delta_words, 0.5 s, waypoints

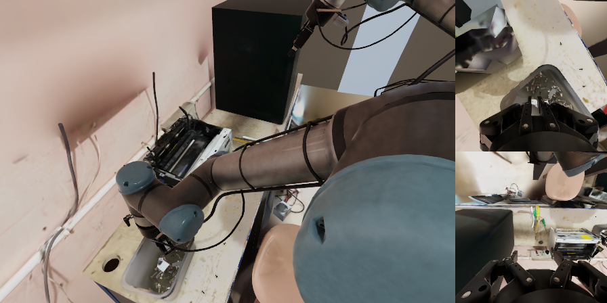R 222 285 842, -43 89 16, -35 0 -94, 87. L -186 664 323, 1 100 0, 63 -1 -78, 17. Camera 711, 0 67 75, 100 0 0

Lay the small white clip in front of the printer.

L right 69 up 64 near 6 tipaway 0 close 17
